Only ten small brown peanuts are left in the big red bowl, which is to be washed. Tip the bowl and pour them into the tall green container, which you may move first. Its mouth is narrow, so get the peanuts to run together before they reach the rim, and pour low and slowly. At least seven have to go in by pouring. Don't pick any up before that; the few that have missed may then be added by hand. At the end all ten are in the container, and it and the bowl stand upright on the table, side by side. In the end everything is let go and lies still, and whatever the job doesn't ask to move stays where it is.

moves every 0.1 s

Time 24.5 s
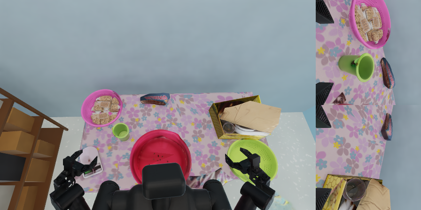C565 R614776305470559575593501536103e579753194 L391774301528560575593502464104e429755192

R494501501498499501489 L505502498498500499488
R488503502496499501489 L510503496497500498488
R485503503495498501491 L513503496496501497490
R485503503494497502495e519489496 L513504495495501497495e491489488
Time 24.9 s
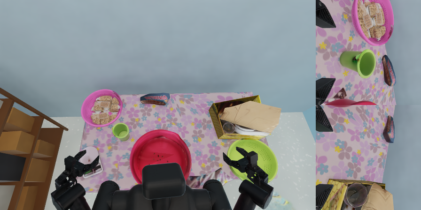C565 R610777306468563571593505537093e582752194 L395775300530562573593497464092e429754191

R485503503494497502500e524487497 L513504495495501497500e488486487
R485505500493497501500 L513506493494501497500
R484505501492497502500 L513505495493501496500
R484504502492496502500 L514504496493501496500
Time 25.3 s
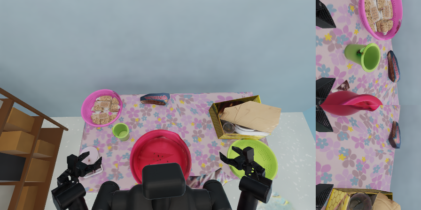C565 R604779307464569563591512539093e590749195 L399777297534566567593489464092e424751188

R484502503493496502500 L514503496494501496500
R484502503493496503500 L514503496494501495500e485491497
R484502503492496503500 L514503496493501495500e482491499
R485502503492496503500 L512504494492501496500
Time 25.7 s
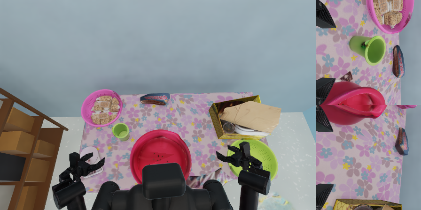C565 R599780307458574553589521541093e599747200 L405779295539570560592479466092e419748188

R484502503491496503500 L513504496492501496500
R484503503491496503500 L514504496492502495500
R485503503491496503500 L514503497493502495500
R485503502491496503500 L514503497493501494500
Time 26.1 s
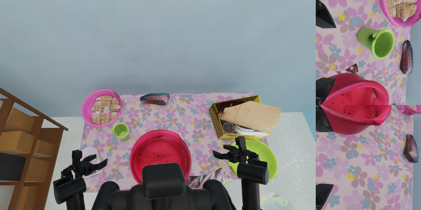C565 R593782308452578541585531542093e607745209 L410781293544573551589468468092e413747191

R485503503490496503500 L515503498492501494500
R485503503490496503500 L514503498492501495500
R486503503491495503500 L513502498492502495500
R485503502490495504500 L514503497492502494500
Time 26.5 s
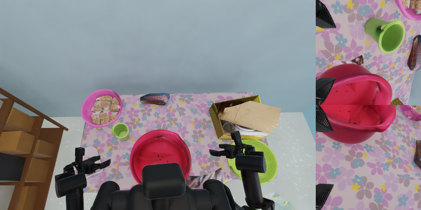C565 R586783308445579526580542542093e615741219 L415783291551575542586457472092e406746196

R486504501490496504500 L513503498492501494500
R492503502490498501500 L512504497491500494500
R492503502489497502500e524468529 L509504495489500494500e459462505
R492503503490497502500 L510503493488500494500e462465510
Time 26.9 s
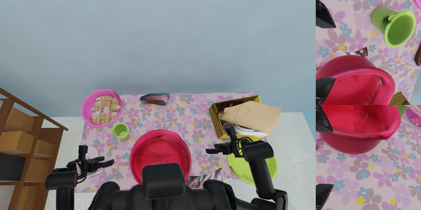C565 R581784308440579513576551540093e624731228 L421784290557574535582449474092e398740197

R489505502490497502500 L511503494488500493500e467471514
R488505501490496503500 L510505494488500493500e474478516
R490505502490496503500 L509507495489501494500
R487504501490496503500 L511507495490501495500
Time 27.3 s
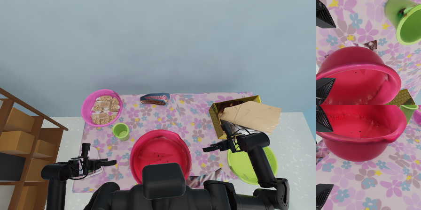C565 R575787308435576497571562534093e628725240 L426786287565573521576437484092e387731204

R486504501490496503500e503484530 L512505497492501495500e484486514
R488504502491497502500e501486529 L511506497492501494500e483479512
R490505502491497501500 L511508494490501495500
R488504501491497502500 L512509493490501495500
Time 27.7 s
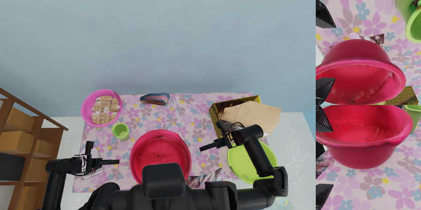C565 R570789307433572483567569528093e628722252 L432788286571569512570430492092e381725210

R486503501492497503500 L512507495491501495500
R487504500492497503500 L512506496492501495500e483473517
R487505500492496503500 L512507496492501495500e483470519
R487505500493497502500 L512510489490502496500
